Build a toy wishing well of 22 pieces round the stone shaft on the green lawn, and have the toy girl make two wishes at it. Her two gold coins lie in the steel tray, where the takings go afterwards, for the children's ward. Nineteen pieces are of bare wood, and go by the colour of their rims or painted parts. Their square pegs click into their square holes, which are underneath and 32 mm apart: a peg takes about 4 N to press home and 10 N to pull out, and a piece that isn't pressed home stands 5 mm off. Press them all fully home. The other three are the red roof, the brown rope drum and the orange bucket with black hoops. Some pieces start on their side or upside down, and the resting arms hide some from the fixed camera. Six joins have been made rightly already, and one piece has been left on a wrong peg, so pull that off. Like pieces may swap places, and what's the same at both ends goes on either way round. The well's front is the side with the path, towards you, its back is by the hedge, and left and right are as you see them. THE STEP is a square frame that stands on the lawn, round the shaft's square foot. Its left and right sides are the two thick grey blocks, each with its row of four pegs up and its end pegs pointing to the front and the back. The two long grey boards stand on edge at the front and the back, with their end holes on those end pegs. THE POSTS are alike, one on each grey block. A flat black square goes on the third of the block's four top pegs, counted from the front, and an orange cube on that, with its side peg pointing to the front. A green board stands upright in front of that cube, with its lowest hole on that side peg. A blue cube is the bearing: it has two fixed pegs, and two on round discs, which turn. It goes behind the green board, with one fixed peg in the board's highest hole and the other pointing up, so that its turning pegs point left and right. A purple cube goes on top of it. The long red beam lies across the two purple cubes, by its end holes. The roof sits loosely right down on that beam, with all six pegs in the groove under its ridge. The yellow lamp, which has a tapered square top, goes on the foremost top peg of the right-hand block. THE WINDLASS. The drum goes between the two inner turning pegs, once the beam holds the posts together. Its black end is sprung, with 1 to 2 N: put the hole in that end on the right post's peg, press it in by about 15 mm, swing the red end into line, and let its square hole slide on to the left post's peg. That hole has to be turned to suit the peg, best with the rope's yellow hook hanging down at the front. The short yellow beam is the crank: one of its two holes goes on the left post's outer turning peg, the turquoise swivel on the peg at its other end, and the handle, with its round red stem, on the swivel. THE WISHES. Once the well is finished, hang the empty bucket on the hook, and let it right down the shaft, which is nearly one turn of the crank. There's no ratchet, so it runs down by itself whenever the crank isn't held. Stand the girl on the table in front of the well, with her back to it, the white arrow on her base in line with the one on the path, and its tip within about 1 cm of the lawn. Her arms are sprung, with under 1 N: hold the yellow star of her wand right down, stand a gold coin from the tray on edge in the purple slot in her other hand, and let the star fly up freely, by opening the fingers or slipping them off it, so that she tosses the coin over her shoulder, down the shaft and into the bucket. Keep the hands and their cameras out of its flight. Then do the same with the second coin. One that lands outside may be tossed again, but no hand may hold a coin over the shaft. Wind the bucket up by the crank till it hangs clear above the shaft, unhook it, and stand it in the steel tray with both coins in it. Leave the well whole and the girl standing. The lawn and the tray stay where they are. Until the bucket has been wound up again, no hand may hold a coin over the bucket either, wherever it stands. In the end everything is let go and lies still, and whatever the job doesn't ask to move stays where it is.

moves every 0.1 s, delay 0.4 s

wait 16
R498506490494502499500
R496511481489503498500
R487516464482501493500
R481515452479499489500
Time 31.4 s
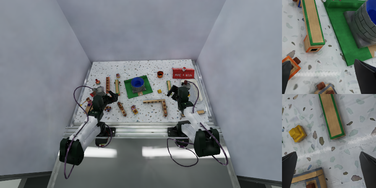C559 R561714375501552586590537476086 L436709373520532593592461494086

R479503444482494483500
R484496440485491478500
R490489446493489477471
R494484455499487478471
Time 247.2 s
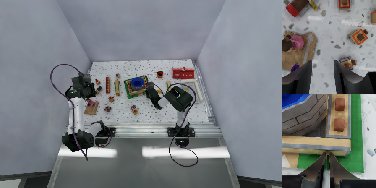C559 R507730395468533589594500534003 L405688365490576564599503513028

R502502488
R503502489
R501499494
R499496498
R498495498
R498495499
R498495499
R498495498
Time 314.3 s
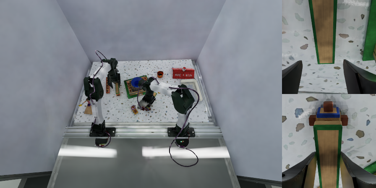C559 R510722358486596477414500550031 L439717400498600502599502513055

R504513498498500496490
R504514498497500496490
R504514498497500496490
R505514498498500495490
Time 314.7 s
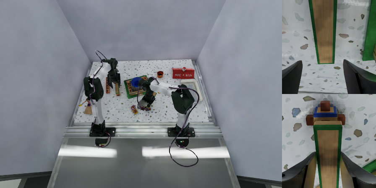C559 R509722359486597478414499551031 L439717400498600502599502513055

R506513498498500496490
R506512498498500496490
R506512498498499496490
R506512498498499496490
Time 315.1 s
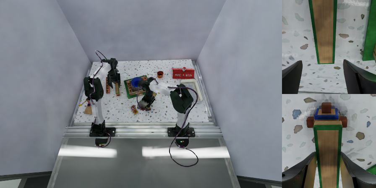C559 R510724358487596477414501551031 L439717400498600502599502513055

R506512498498500496490
R506512498498500496490
R506512498498500496490
R506512498498499496490
R506512498498499496490
R506512498498500496490
R506512498498500496490
R506512498498500496490
R506512498498499496490
R506512498498499496490
R506512498498500496490
R506512498498500496490
R506512498498500496490
R506512498498499496490
R506512498498499496490
R506512498498500496490
R506512498498500496490
R506512498498500496490
R506512498498499496490
R506512498498499496490
R506512498498499496490
R506512498498500496490
R507513497498500495490
R508513496498499495490
R508513495497499495490
R509513495497499494490
R509513495497499494490
R510513494497499494490
R510513494497499494490
R510513494496499494490
R510513493496499494490
R511513493496499494490
R511513493496499493490
R511513493496499493490
R511513493496499493490
R511513493496499493490
R511513493496499493490
R511513493496499493490
R511513493496499493490
R511513493496499493490
R511513493496499493490
R511513493496499493490
R511513493496499493490
R511513493496499493490
R512513492496498493490
R512513492496498493490
R513514492496498493490
R513514491495498493490
R513514491495498492490
R514514491495498492490
R514514490495498492490
R514514490495498492490
R514514490495498492490
R515514490495498492490
R515514489495498492490
R515514489494498492490
R515513489494498492490
R515513489495498492490
R515513489495498492490
R515514489494498492490
R515514489494498492490
R515514489494498492490
R515514489494498492490
R515513489495498492490
R515513489495498492490
R515514489494498492490
R516514489494498491490
R516514488494498491490
R517514488494498491490
R517514488494498491490
R517514487494498491490
R518514487494498491490
R518514487493498490490
R518514486493498490490
R518514486493498490490
R519514486493498490490
R519514486493497490490
R519514485493497490490
R519514485493498490490
R519514485493498490490
R519514486493498490490
R519514485493498490490
R519514485493498490490
R519514485493498490490
R519514485493498490490
R519514485493498490490
R519514485493498490490
R519514485493498490490
R509499494497499495490
R500484502502499500490
R498484504503500501490
R495486508504500502490
R501496502504500500490
R505503497504500498490
R506502496504500498490
R508499495504500498490
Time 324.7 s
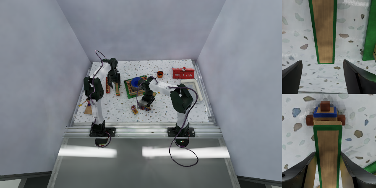C559 R509722359487596477414501551031 L439717400498600502599502513055

R506497497504500499490
R505498499503500499490
R504497500
R504496501502500500490
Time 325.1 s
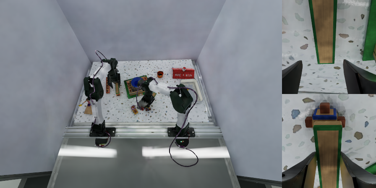C559 R509723358488597477414501550031 L439717400498600502599502513055

R504496501
R504496501
R504496501
R504496501
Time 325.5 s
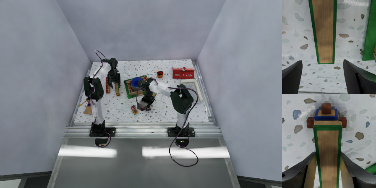C559 R509723358488597478414501551031 L439717400498600502599502513055

R504496501
R504497501
R503498500
R503500500
R502502500
R502502500
R502502499
R502502499
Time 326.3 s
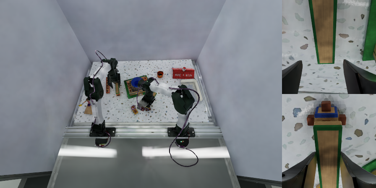C559 R509722358487597480414499551031 L439717400498600502599502513055

R502502500
R502502500
R502502500
R502502499
R502502499
R502502500
R501501500
hold
R501503501500500499490
R501506502501501498490
R501508501500501498490
R501509500499500497490
R501510500498500497490
R501511499498500497490
R502513499497500496490
R502515498497500496490
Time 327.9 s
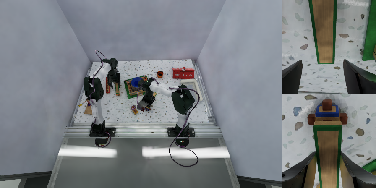C559 R510722358488597480414500551031 L439717400498600502599502513055

R503516498496500495490
R503516498497500495490
R503515498497500496490
R503512499497500496490
R503512499497500497490
R503512498497500496490
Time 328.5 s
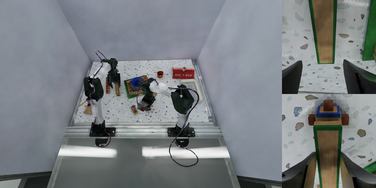C559 R510723358489597480414501551031 L439717400498600502599502513055

R502512498497500496490
R502512498497500496490
R503512499497500497490
R503512498497500497490
R502512498497500496490
R502512498497500496490
R502512498497500496490
R503512499497500497490
R503512498497500497490
R502512498497500496490
R502512498497500496490
R502512498497500496490
R502512499497500497490
R503512498497500497490
R503512498497500496490
R502512498497500496490
R502512498497500496490
R503512499497500496490
R503512498497500497490
R502512499497500497490
R502512498497500496490
R501512497497500497490
R500513496497500497490
R500513495497500497490
R499513494497500497490
R499513494497500497490
R499513494497499497490
R499513494497499497490
R498513494497499497490
R498513493497499497490
R498513493497499497490
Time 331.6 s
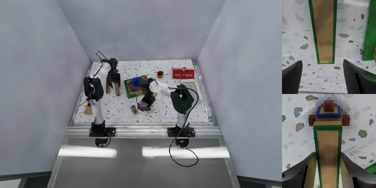C559 R510724358490597480414502551031 L439717400498600502599502513055

R498513493497499497490
R498513493497499497490
R499512495497500497490
R499510496497500497490
R500507497498500498490
R500507497498500498490
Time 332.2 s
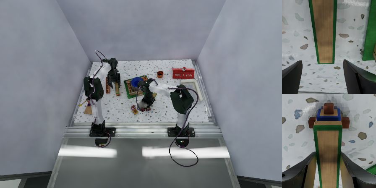C559 R510724357490597479414502550031 L439717400498600502599502513055

R500507497498500498490
R500507497498500498490
R499507497497500498490
R499507497497500498490
R499507497
R499506497
R499506497
R499506497
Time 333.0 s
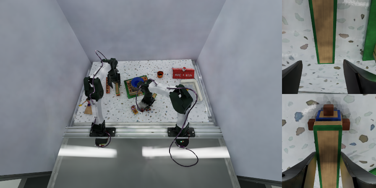C559 R510725357491597479414503551031 L439717400498600502599502513055

R499506497
R499505497
R499506497
R499505497
R499504497
R499504497
R501506497500499499490
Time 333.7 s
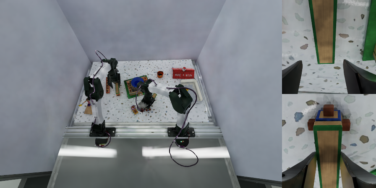C559 R510726357492597479414504551031 L439717400498600502599502513055

R503509497502499499490
R504512497
R506516497502499498490
R508516497501499497490
R509519496501499496490
R510519496500499496490
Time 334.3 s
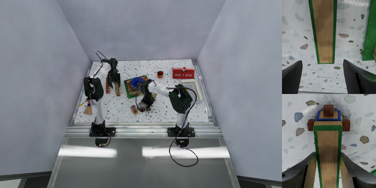C559 R510726357492597479414504551031 L439717400498600502599502513055

R510518496499499495490
R507513496499499496490
R504508495499499498490
R500501497499499500490
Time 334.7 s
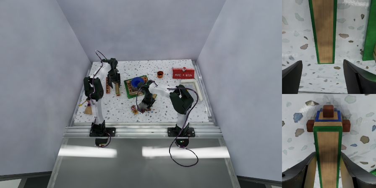C559 R510726357491598481414501551031 L439717400498600502599502513055

R496493500500499502490
R495494500
R496494500
R497497499
R499499499499500501490
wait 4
R499499499499500501521
R499499499499500501521
R499500499499500501520
hold
hold
hold
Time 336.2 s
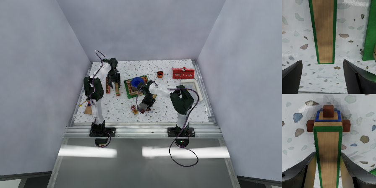C559 R510727357490598482414501551040 L439717400498600502599502513055

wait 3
R508487502501500497500
R515474504502501493500
R520459518513501489506
R522447534525501485506
R521456544536502483505
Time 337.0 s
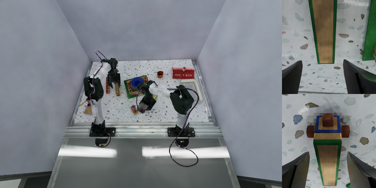C559 R510727357490598481414501551051 L439717400498600502599502513055

R519464548543503483500
R511483538538501487500
R505498531532501491500
R507509518520501494500
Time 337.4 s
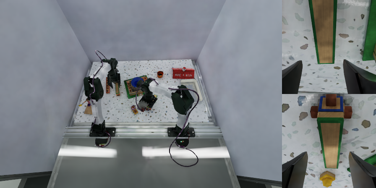C559 R513719361498599489414504551056 L439717400498600502599502513055

R507513509511500497500
R504507506507500499500
R501500507506500500500
R499494508507500501500
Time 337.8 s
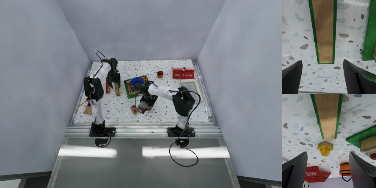C559 R516718368512598516414503550057 L439717400498600502599502513055

R499494508506501501500
R500494507506501500500
R501494507506500500500
R501494507506500500500
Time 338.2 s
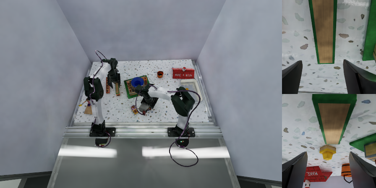C559 R518722368514597518414503550057 L439717400498600502599502513055

R501494507506500500500
R501494506506501500500
R502494506505501499500
R502494506505500499500
R502494506505500499500
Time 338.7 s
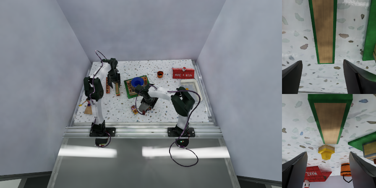C559 R517722368513597519414502550057 L439717400498600502599502513055

R502494506505500499500
R502494506505501499500
R502494506505501499500
R502494506505501499500
R502494506505500499500
R502494506505500499500
R502494506505500499500
R501494505505500500500
R501494505505500500500
R501495505505500500500
R501495505505500500500
R501495505504500500500
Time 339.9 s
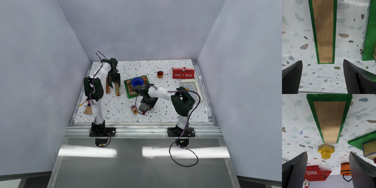C559 R517721368514597519414502550057 L439717400498600502599502513055

R501495504504500500500
R501494504504500500500
R501494504504500500500
R501495504504500500500
R501495504504500500500
R501495504504500500500
R501494508507500500500
R500494512509500501500
R500499513510500501500
R499503513509500501500
R499508511508500500500
R498512510507500500500
R500515508505500500500
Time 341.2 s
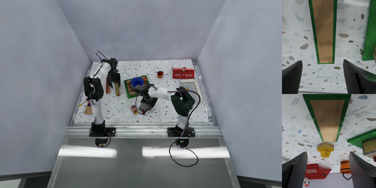C559 R518722369514596522414501551057 L439717400498600502599502513055

R501518506504500499500
R501517505503500498500
R502514505503500498500
R502511505502500498500
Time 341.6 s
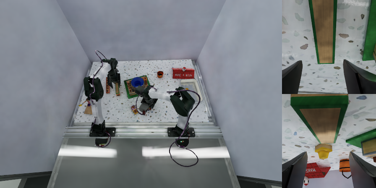C559 R518724371514595527414498551057 L439717400498600502599502513055

R503508503502500497500
R502505503
R502504503501500498500
R502502503
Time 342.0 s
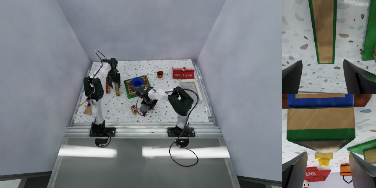C559 R518729371514595527414499551057 L439717400498600502599502513055

R502502503
R502502503
R502502503
R502502503
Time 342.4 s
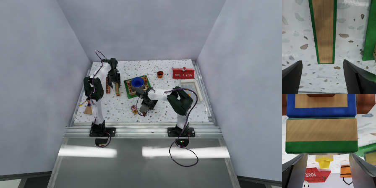C559 R518730371515595527414499551057 L439717400498600502599502513055

R502502503
R502502503
R501502502
R501501501
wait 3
R501503497498499499500
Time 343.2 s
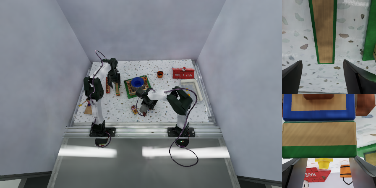C559 R518731372515595527414499551057 L439717400498600502599502513055

R501507494496499499500
R502507494497499499500
R502506495497499499500
R500502498
R497499500499500502500
R496499500
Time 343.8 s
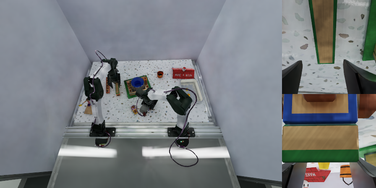C559 R519731371516595527414500550057 L439717400498600502599502513055

R496499500
R496499500
R496499500
R496499499
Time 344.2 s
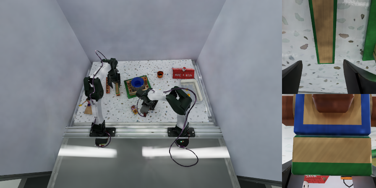C559 R519732371517595526413502550057 L439717400498600502599502513055

R496499499
R496499499
R496499499
R496499500
R496499500
R497498500
R497498500
R497498500
R497498501
R497498501
R498498501
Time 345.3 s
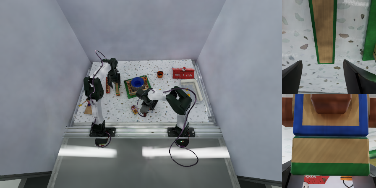C559 R519733371517595526413502550057 L439717400498600502599502513055

R497498501
R497498501
R497498501
R497498501
R498498501
R498498501
R498498501
R498498501
R498498501
R498498502
R498498502
R499498501
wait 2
R500499500500500500460
R500499500500500500460
R500499500500500500460
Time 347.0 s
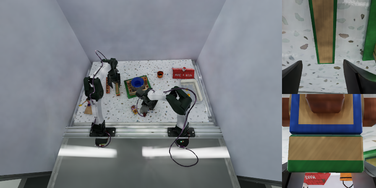C559 R518732371516595526413501550057 L439717400498600502599502513055

R500499500500500500469
R500499500500500500469
R500499501500500500469
hold
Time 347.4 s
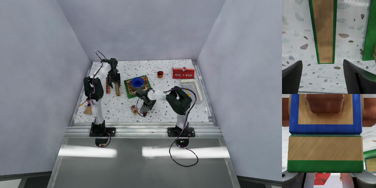C559 R518732371516595526413501550031 L439717400498600502599502513055

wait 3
R502485500501502500490 L516493510505502493531
R504471500501505501490 L531485520511505487531
R503457504506516508490 L548476531517507478522
R503447508512528516490 L561468541522510472500
R503452510516538524490 L572453547528513466500
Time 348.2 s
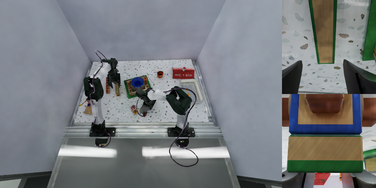C559 R518732371515595526413501550031 L439717400498600502599502513059

R503462511518544529490 L577440550532515462500
R503472511517546531490 L578433548534519461500
R500476512518547533490 L578428544536521461500
R498478513517546535490 L570438536535522466500
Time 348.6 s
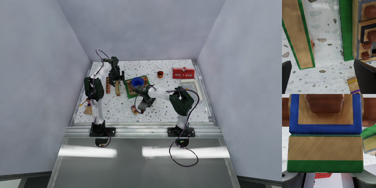C559 R517722373511595529421491561031 L449714406515598511598484509085

R498479513517546537490 L563449528533521470500
R497481513516545539490 L549469517527518477500
R496481513515545540490 L537487508520516482500
R493480515514543542490 L526496501513512488500
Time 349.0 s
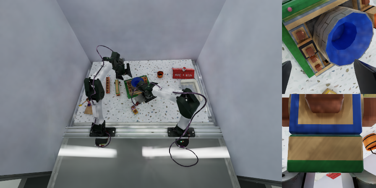C559 R518714375500592539457464583031 L467702417547583529588454490085

R491478516514543544490 L518497498510509491500
R489477519513541546490 L514491499509507494500
R487475521513540547490 L512487500509506495500
R484473525512539549490 L511483501509505495500
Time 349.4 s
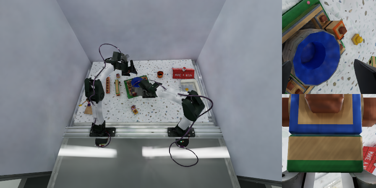C559 R517709377490585552506449586031 L479698420566566535575441471085

R481471528512537551490 L510483501508505496500
R478470535511535552490 L510484500508505496500
R476470541511532552490 L509484499507505496500
R474473553511527547490 L509484499507505496500
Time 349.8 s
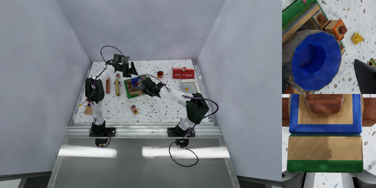C559 R515706380481575564554454570031 L480701420569564534573439469085

R473481562511521541490 L509485499507505496500
R477501560508513527490 L509485499507505496500
R481510555506507516490 L509485500507505496500
R485506543506504510490 L509485500507505497500
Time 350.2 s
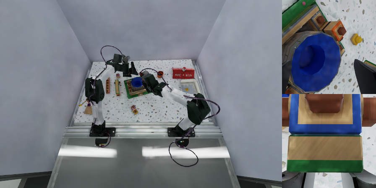C559 R511701388476561575587479545031 L480701420569564534572439468085

R488501535507502507490 L509485500507505497500
R490491525508502507490 L509485500507505497500
R492491517507501506490 L509485500507504497500
R493491511505501505490 L509485500507504497500
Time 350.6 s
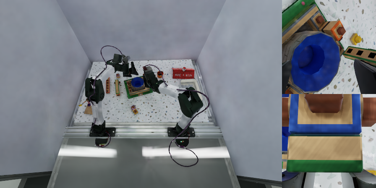C559 R509708402478557579595495530031 L480701420569563534572438468085

R493490509505500505490 L509485500507504497500
R493490509505500505490 L508485500507504497500
R493491509505500505490 L508485500507504497500
R493490509505501505490 L507486500507504497500
